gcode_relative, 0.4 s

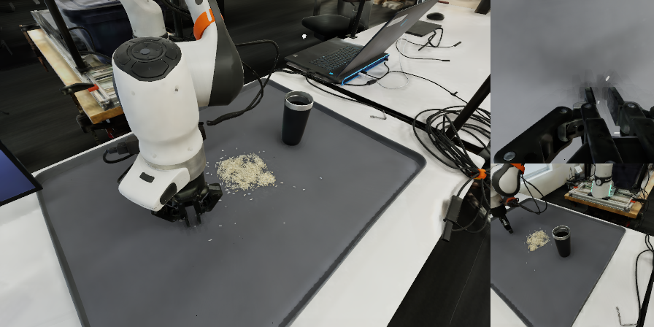R 654 -258 18, -3 1 -100, 37 93 0, 19. Camera 921 -353 463, -52 46 -72, 65 76 2

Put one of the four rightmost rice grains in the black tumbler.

G91 G1 X0.3 Y-0.5 Z-2.8 A0.0 B0.0 C0.0 S19.2
